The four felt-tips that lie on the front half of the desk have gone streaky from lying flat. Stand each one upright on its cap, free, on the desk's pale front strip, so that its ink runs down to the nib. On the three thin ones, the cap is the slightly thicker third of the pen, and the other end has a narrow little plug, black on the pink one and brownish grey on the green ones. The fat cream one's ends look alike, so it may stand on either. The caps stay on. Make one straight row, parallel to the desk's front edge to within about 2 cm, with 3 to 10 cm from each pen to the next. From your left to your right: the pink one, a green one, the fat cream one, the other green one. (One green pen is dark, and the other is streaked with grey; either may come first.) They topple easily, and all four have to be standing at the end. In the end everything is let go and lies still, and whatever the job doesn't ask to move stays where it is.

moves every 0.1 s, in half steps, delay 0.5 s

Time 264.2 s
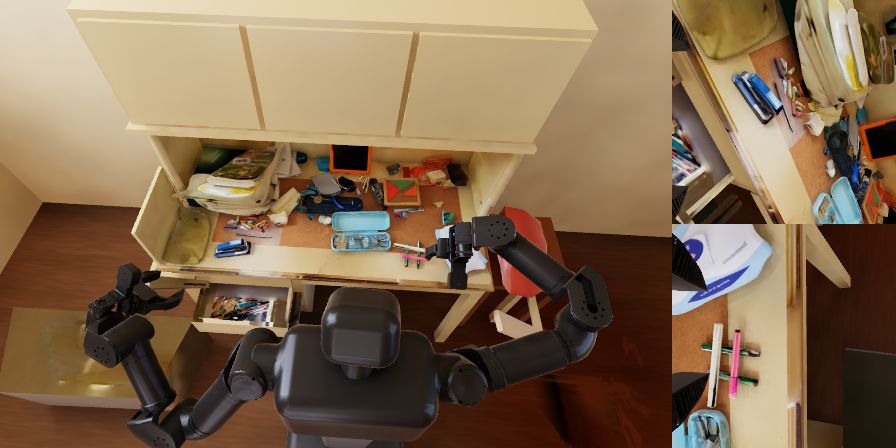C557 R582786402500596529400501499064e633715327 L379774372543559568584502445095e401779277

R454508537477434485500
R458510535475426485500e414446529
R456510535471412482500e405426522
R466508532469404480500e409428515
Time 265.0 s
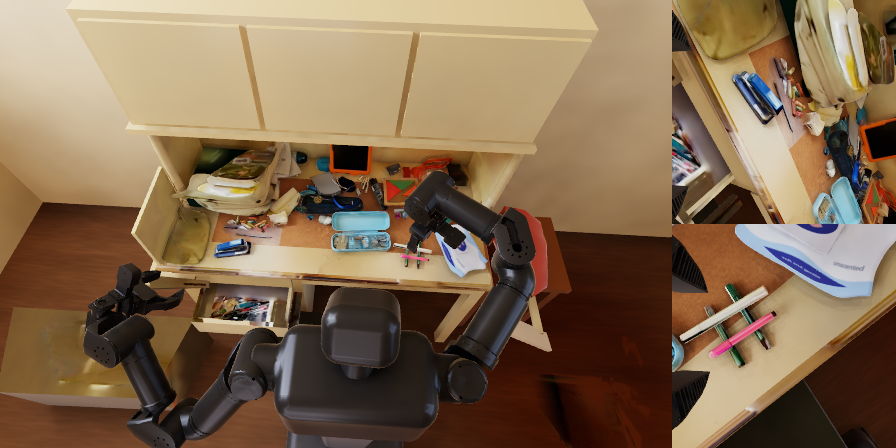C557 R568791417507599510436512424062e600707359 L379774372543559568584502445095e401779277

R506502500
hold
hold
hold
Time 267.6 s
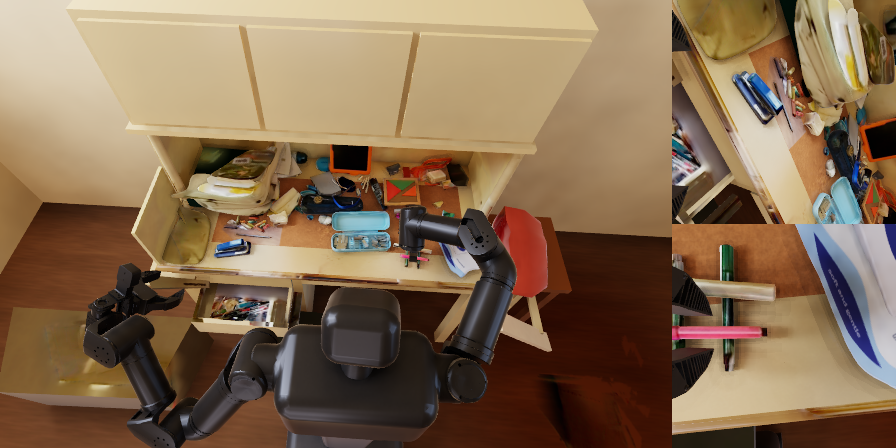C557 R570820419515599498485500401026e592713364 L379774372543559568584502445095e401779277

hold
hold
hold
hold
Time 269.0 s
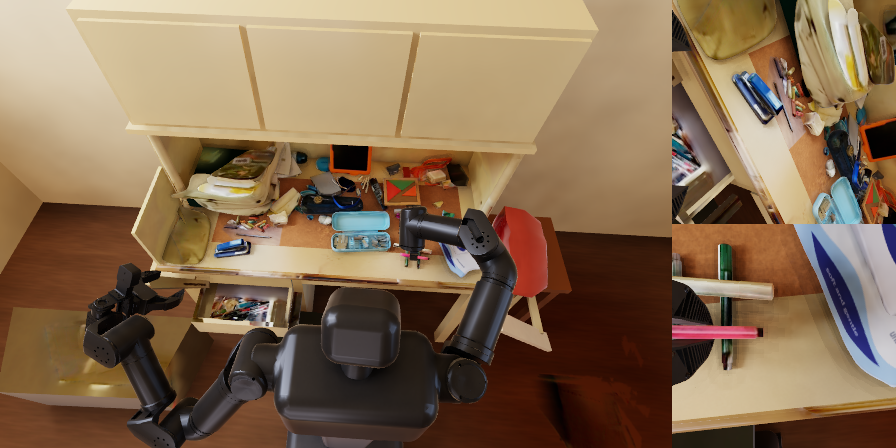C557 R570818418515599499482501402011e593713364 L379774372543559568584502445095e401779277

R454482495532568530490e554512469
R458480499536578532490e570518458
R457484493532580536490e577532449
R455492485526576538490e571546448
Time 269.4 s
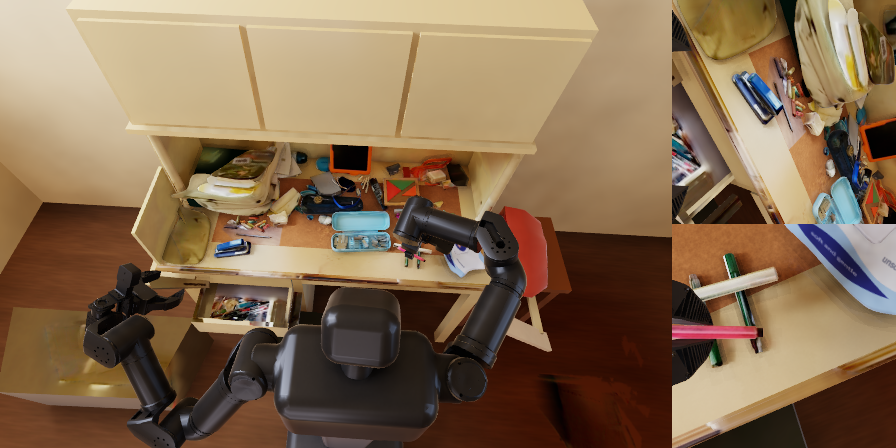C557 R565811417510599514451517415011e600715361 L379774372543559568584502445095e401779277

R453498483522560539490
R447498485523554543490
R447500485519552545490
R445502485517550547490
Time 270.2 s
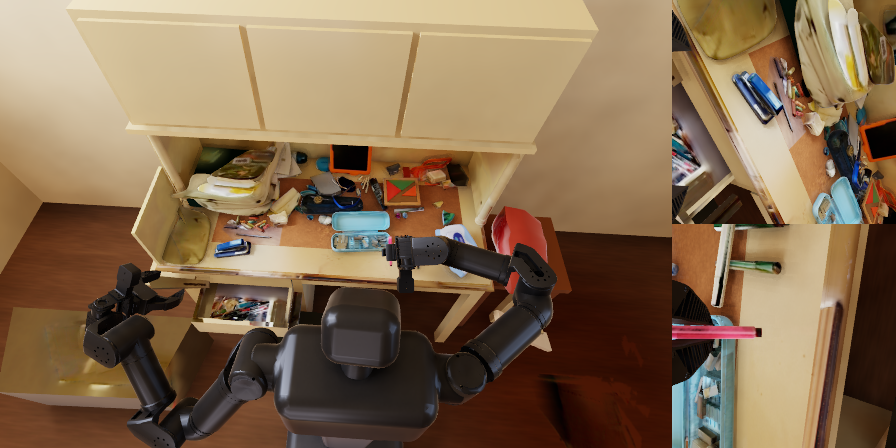C557 R545805417493585553400495495011e621731347 L379774372543559568584502445095e401779277

R443506489512538559490
R443508489510536562490e446588499
R445506493508534564490e440588494
R445508493508530564490
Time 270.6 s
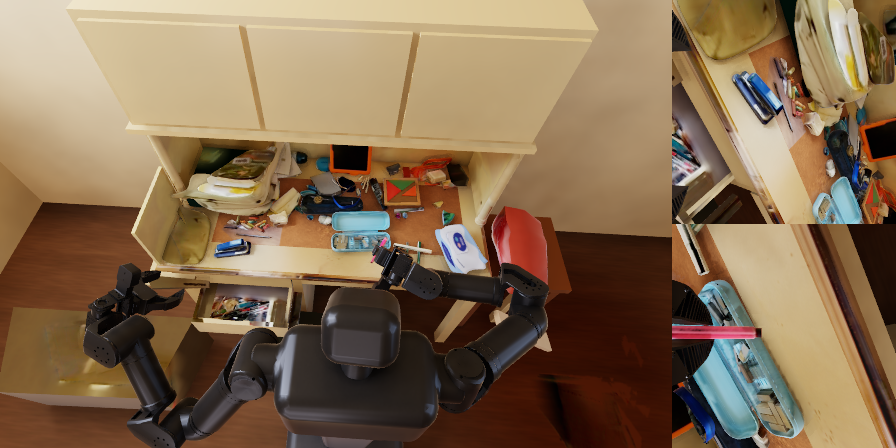C557 R535804417486571569414457527011e621746343 L379774372543559568584502445095e401779277

R452510495506530566490
R450508495506528568490
R454506497504524570490
R458506499502522572490
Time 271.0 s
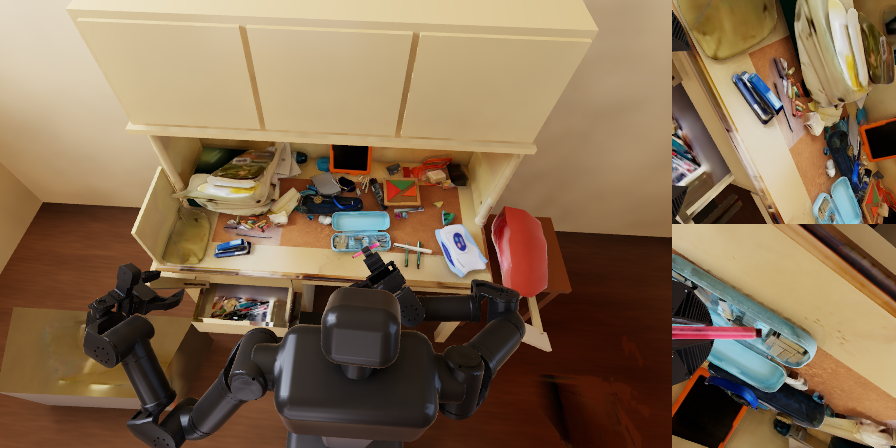C557 R523803417478555581453422540011e612765342 L379774372543559568584502445095e401779277

R462506500502520572490
R462508500502516572490
R468510502500512572490
R470510502500508572490e473516452
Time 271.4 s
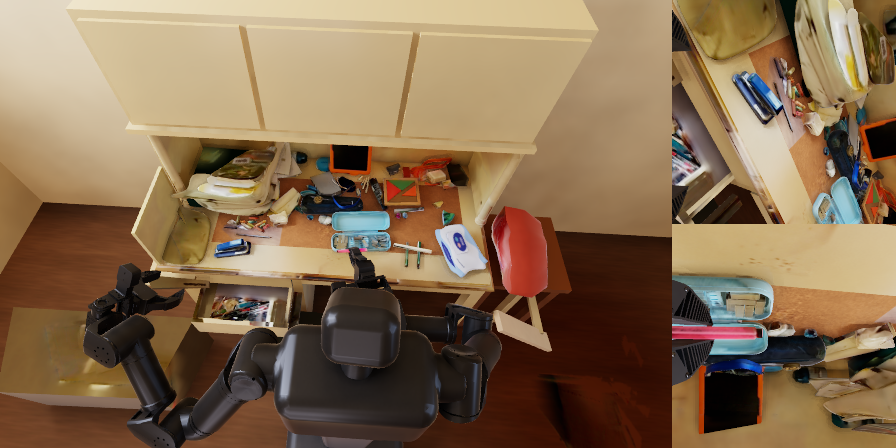C557 R510802416471536589504408539011e598785331 L379774372543559568584502445095e401779277

R472510504500504572490e489506483
R470508506500500570490
R470514504500496570490
R470518500500494570490e475500522
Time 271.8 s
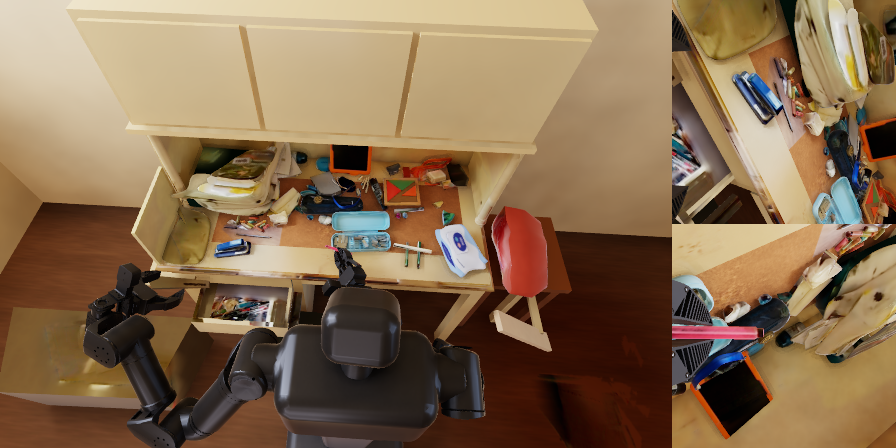C557 R500801416467515593556424533011e585799310 L379774372543559568584502445095e401779277

R480532501497494554490e484496539
R476536501498492536490
R486538501497496518490
R494540500e500494532
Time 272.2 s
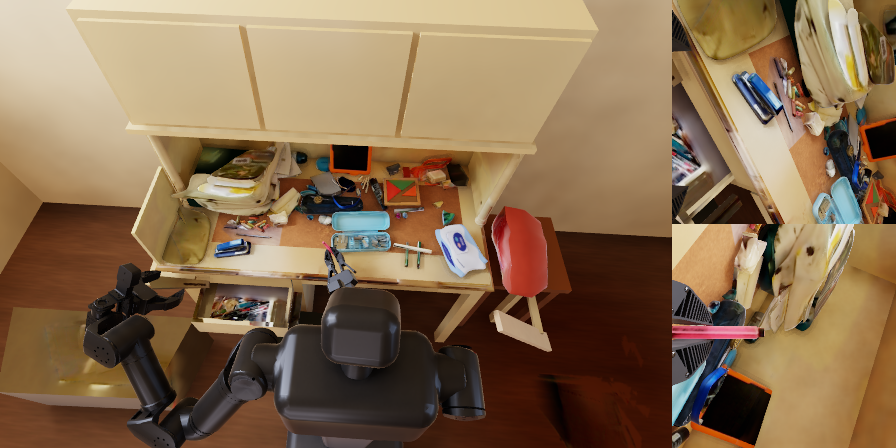C557 R492800416464495593588465532011e579802304 L379774372543559568584502445095e401779277

R500522502e512492531
R496506500
hold
hold
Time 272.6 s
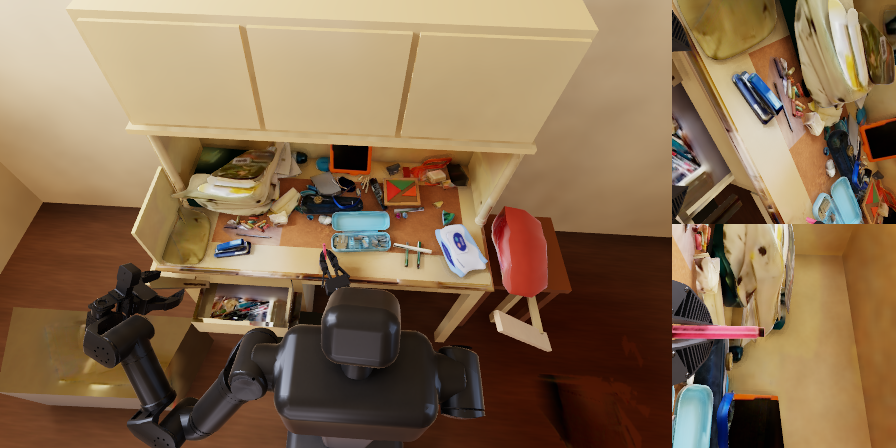C557 R487805416464482592593499536011e574802308 L379774372543559568584502445095e401779277

hold
hold
R500504500
R500508500
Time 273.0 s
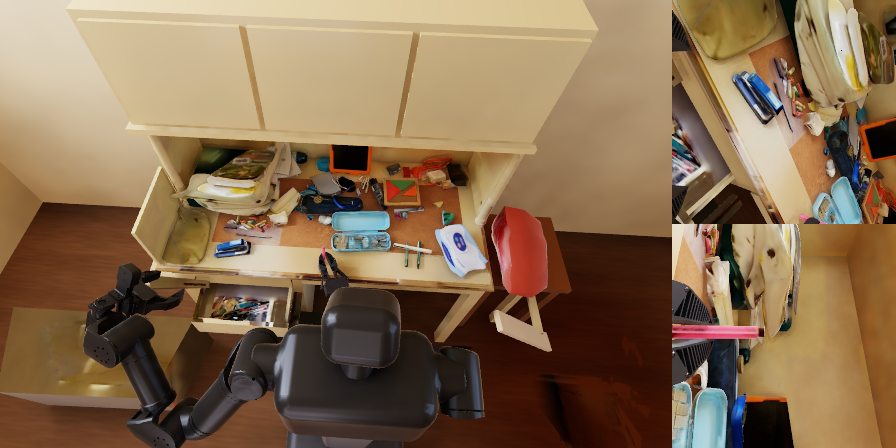C557 R487809416464483592593500536011e574801311 L379774372543559568584502445095e401779277

R500510500e510492527
R498508500e514490535
R496502500502498498514
hold
R502500498500500500509
R504500496e513492519
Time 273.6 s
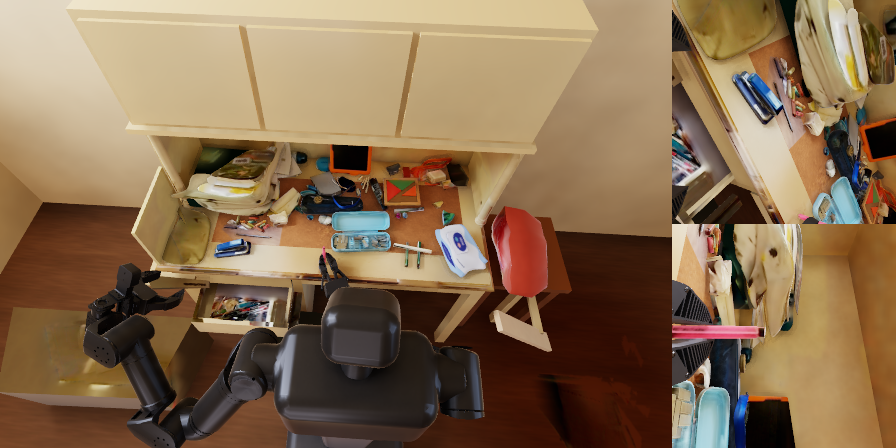C557 R487810416465483592593501536011e574801312 L379774372543559568584502445095e401779277

R505500486500500500512e523492519
R503496476502498498512
R510498461502498500509
R517502451
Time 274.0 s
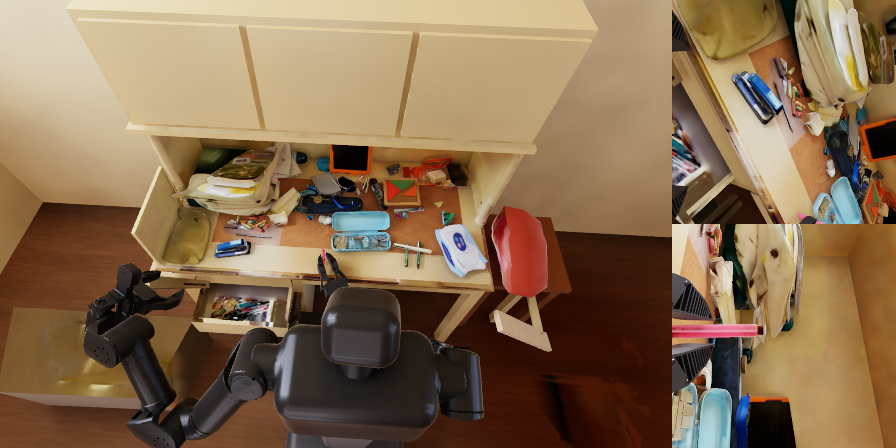C557 R487811416464483592593500536020e575800316 L379774372543559568584502445095e401779277

R513500457
R506494472e526492506
R501494486e517492515
R498496494
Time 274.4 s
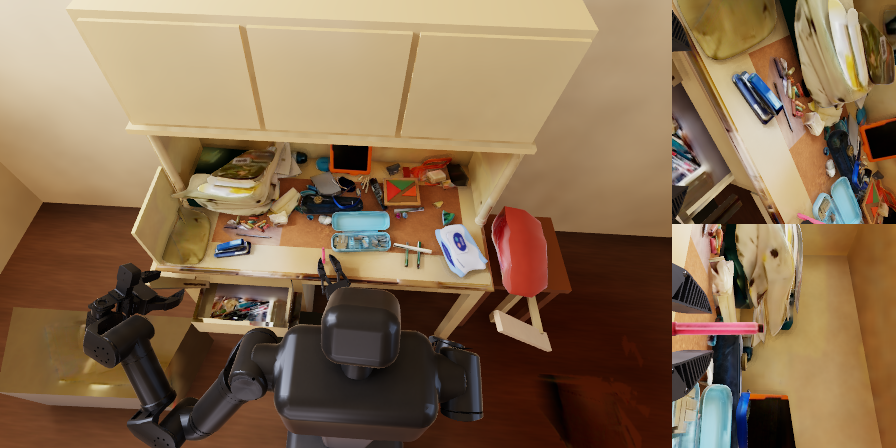C557 R489811413465482592593500536031e579799318 L379774372543559568584502445095e401779277

hold
hold
hold
hold
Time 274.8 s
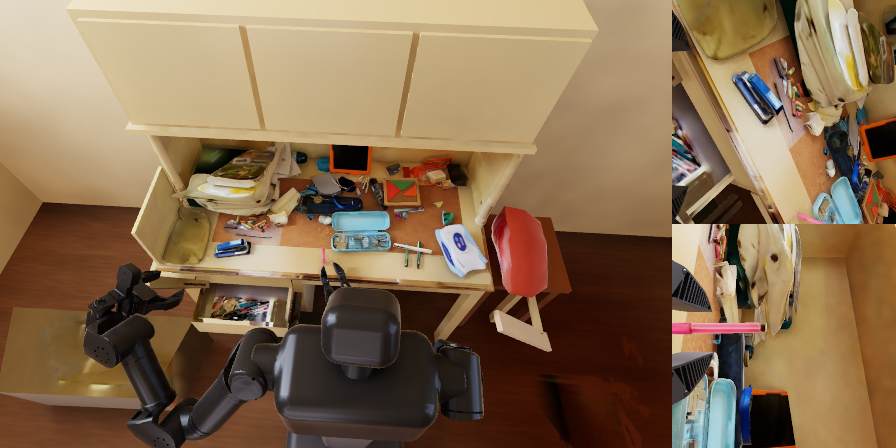C557 R491811406465482592593500536033e584798315 L379774372543559568584502445095e401779277

R500500502494500494500
R502500502487502487500
R520494507478502473500
R539492514470500462500
R568478524465496454500
R582470529461494450500
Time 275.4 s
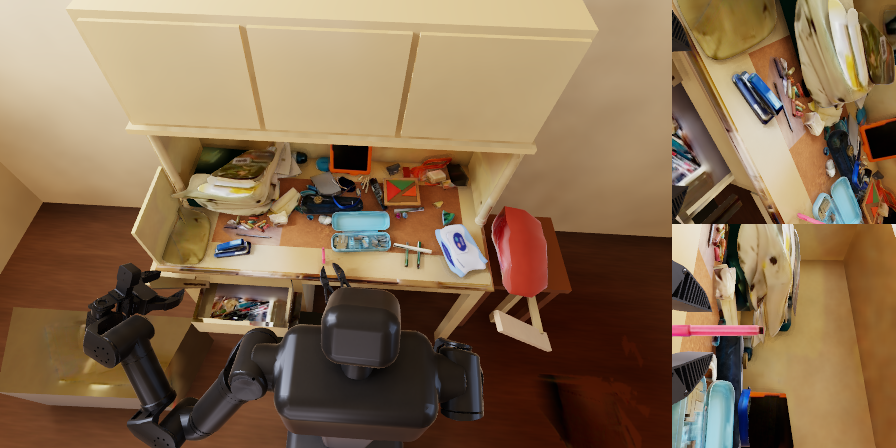C557 R491811406464483592593499536033e586797316 L379774372543559568584502445095e401779277

R598460536461490448500
R605456540459484448500e555402585
R619454549459482448500e544388592
R625452555461478448500
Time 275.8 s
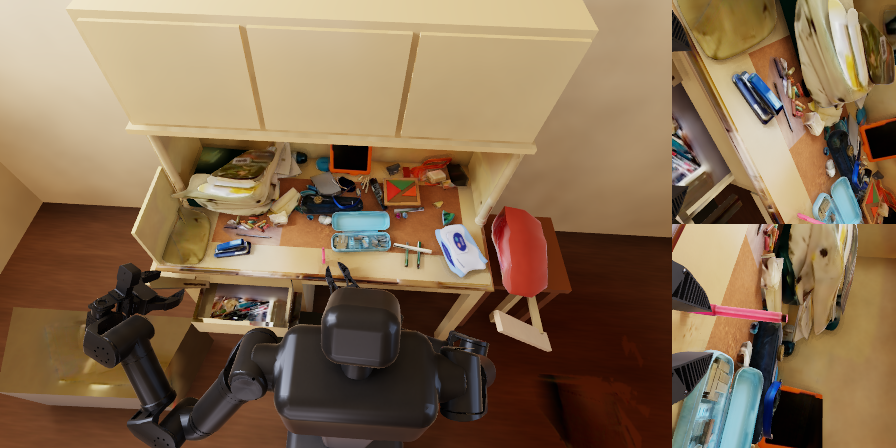C557 R498814408464513593591484538033e597791320 L379774372543559568584502445095e401779277

R628458556459478454500
R625462555459478458500
R615468545462478462500e511342553
R610474537462478466500e502334540
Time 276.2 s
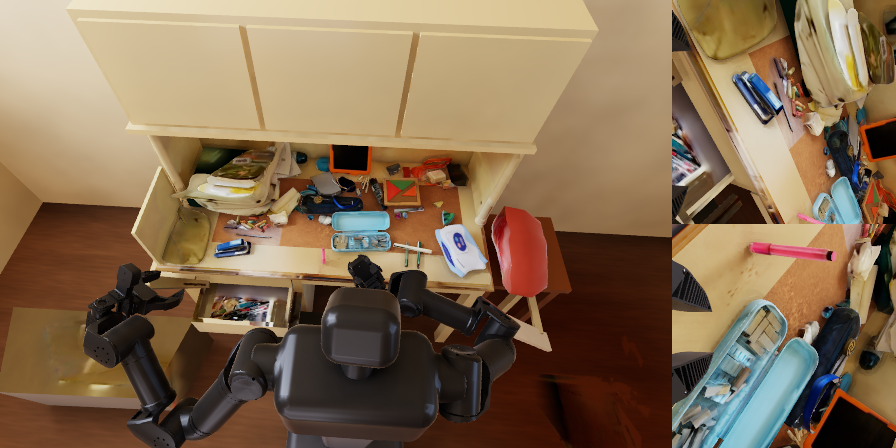C557 R518812412469557576576467556033e611774334 L379774372543559568584502445095e401779277

R610478537462478468500e490348527
R610482533460478468500e473370524
R606488528458476468500e459396524
R600492528458476470500e450424527
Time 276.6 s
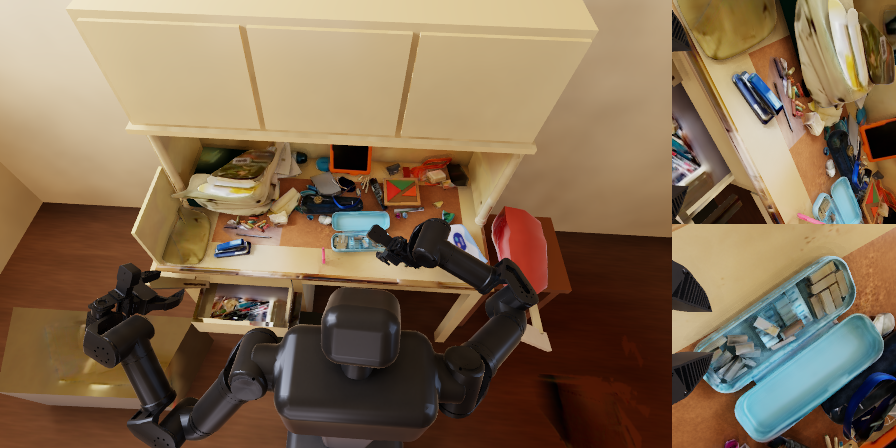C557 R541806420479586547553469579033e614749349 L379774372543559568584502445095e401779277

R569502520471486480500
R541510514483494487500
R512508503492496494500
R506502504
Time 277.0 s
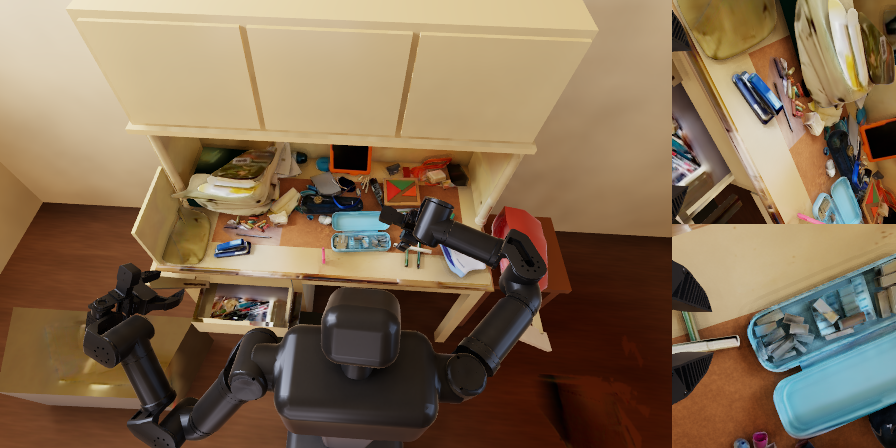C557 R558803425490598520533485593033e612724355 L379774372543559568584502445095e401779277

hold
hold
hold
R502510502
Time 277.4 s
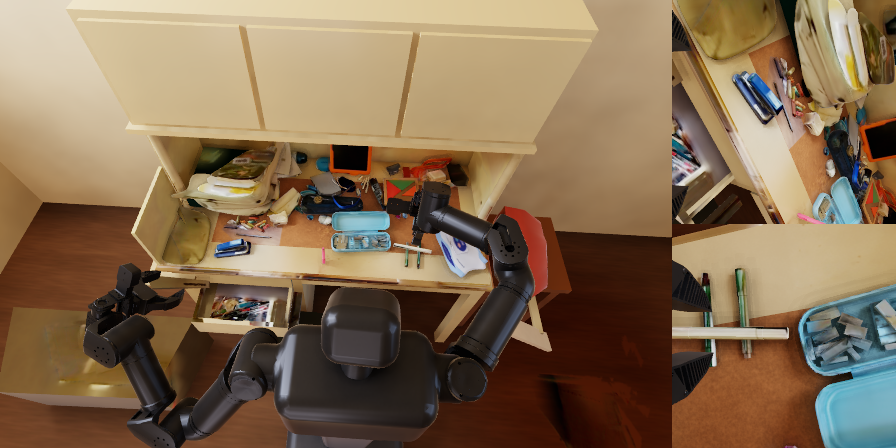C557 R570804428501600500522500598033e604716359 L379774372543559568584502445095e401779277

R504522500500502500500
R504550498500504500500
R504568498
R502564492
R498550494
R496534498
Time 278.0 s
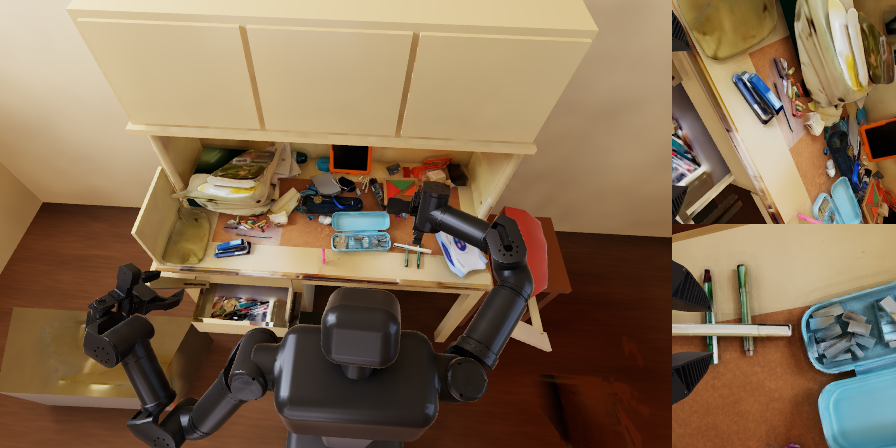C557 R570805429502600500522500598033e604717359 L379774372543559568584502445095e401779277

R498524498
R498514500
R498510500
R496506500500502500474
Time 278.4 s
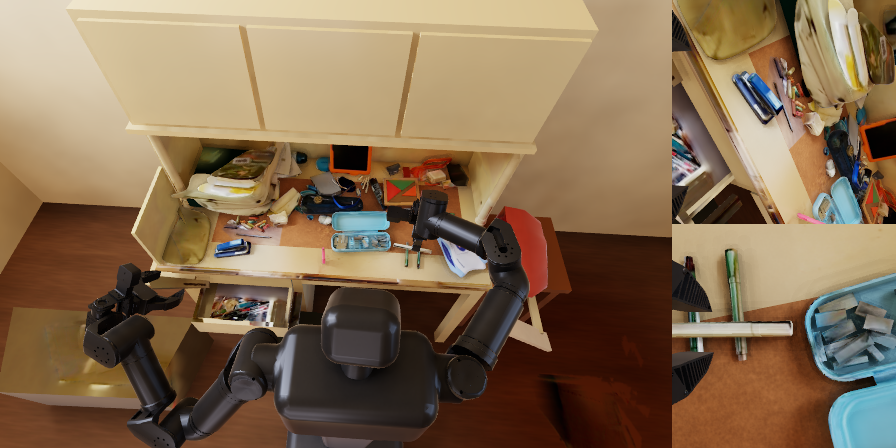C557 R572816428502600500524499597033e604722360 L379774372543559568584502445095e401779277

R496504498500502500474
R496502498498500500481
R498502498498500500494
R498502498500500500494
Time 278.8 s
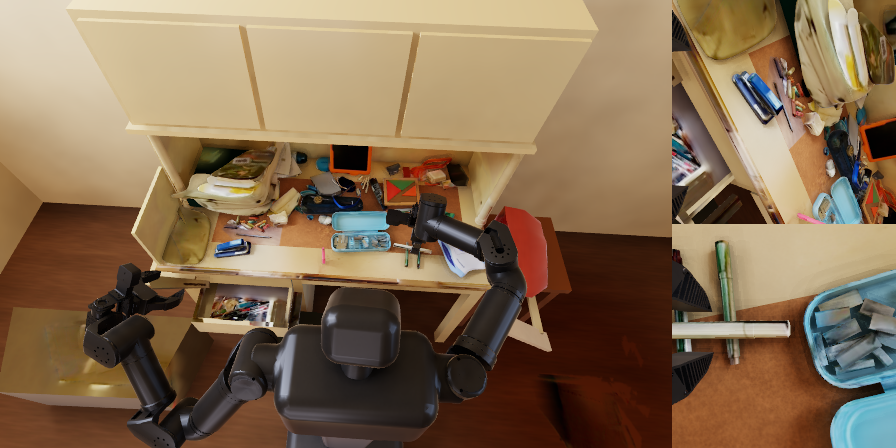C557 R572821428502600500524499597033e603725361 L379774372543559568584502445095e401779277

R500502498500500500494
hold
hold
hold
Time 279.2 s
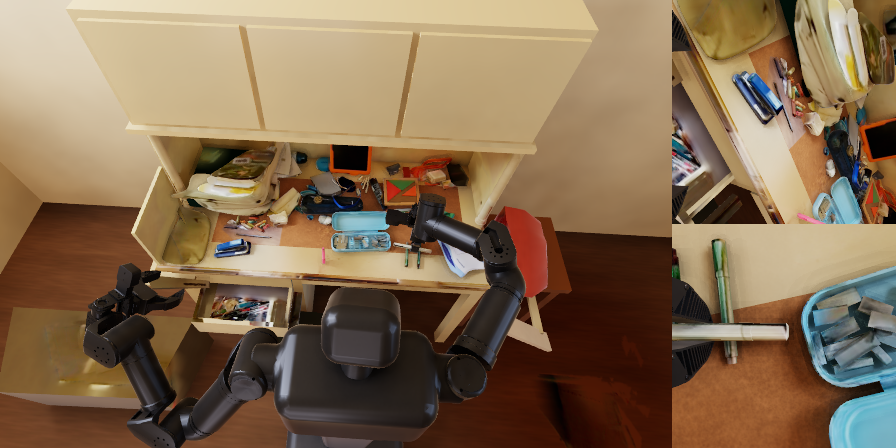C557 R571821428502600500524500597014e603725361 L379774372543559568584502445095e401779277

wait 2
R500486500
R500474500
R492448504512506505490
R482430505521514509490
R466432504531520514490
R454444501539522520490
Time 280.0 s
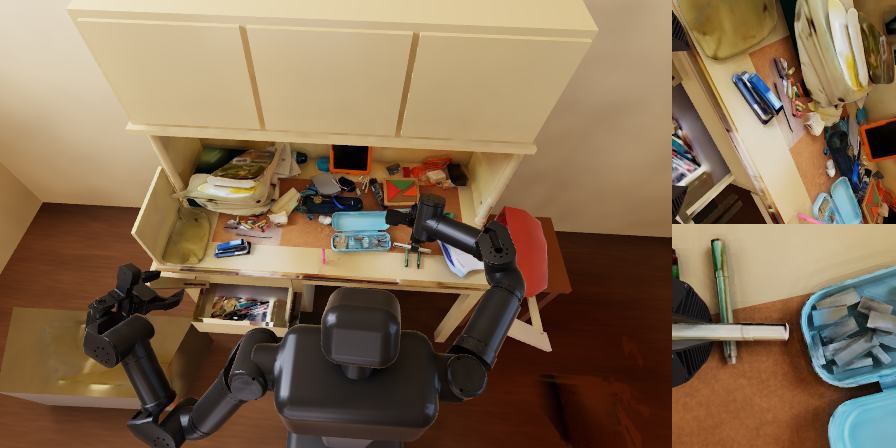C557 R571821428502600500524500597014e603725361 L379774372543559568584502445095e401779277

R451464491537522524490
R447474487538522526490
R443482483538524530490
R441486481538524532490
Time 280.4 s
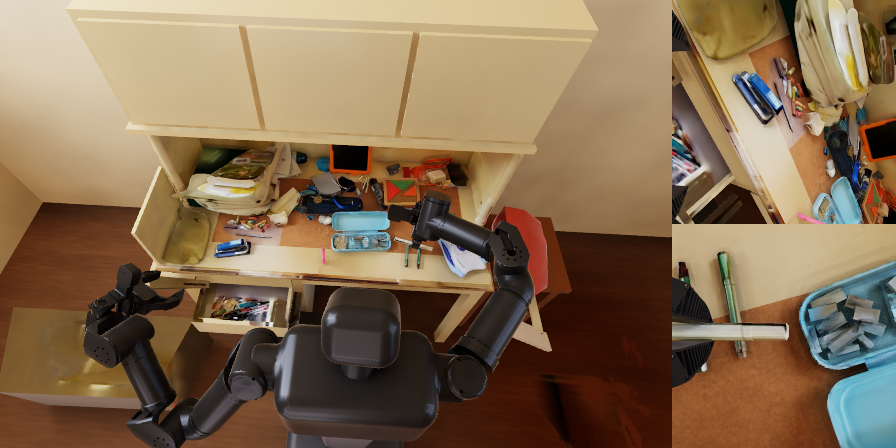C557 R569811428498599510533491594014e608723357 L379774372543559568584502445095e401779277

R437490478540526538490e542564435
R430492472543526544490e542558425
R434500464543522546490
R431504458541520548490
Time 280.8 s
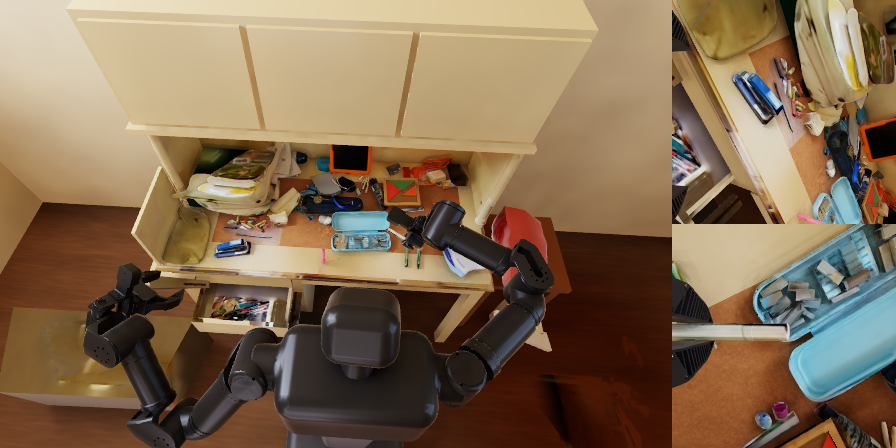C557 R560804428487591540552472581014e619733349 L379774372543559568584502445095e401779277

R435506456537516550490
R437506456537512552490
R450510461537510552490
R454518463533506552490
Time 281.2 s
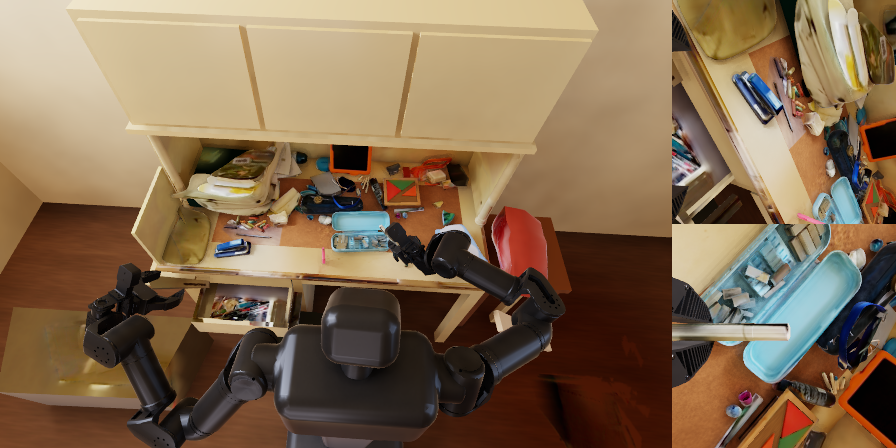C557 R547801425474566570575468558014e626747336 L379774372543559568584502445095e401779277

R472532474526504538490
R485544483520502525490
R496542496511502511490
R500538500
